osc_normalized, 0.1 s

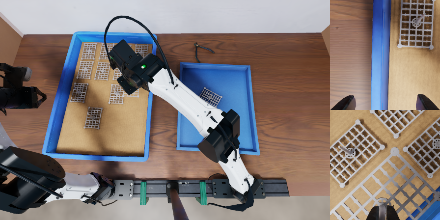R 386 159 192, 36 35 -87, 67 -74 -2, 3. L 308 474 225, 43 -2 -90, -2 -100 2, 43. Camera 55 28 794, 34 0 -94, 0 -100 0

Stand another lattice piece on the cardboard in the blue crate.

[0.000, 0.000, 0.000, 0.002, -0.004, 0.003, 1.00, 0.000, 0.000, 0.000, 0.000, 0.000, 0.000, 0.04]
